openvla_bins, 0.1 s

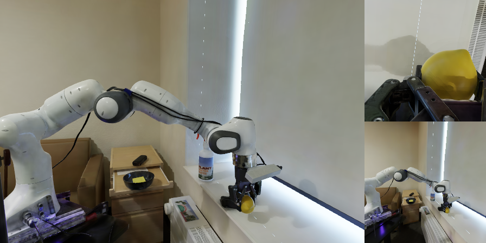R 247 329 760, 7 99 11, -92 11 -38, 62. Camera 479, 1 -99 -13

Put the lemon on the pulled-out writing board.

128 128 128 128 128 128 65
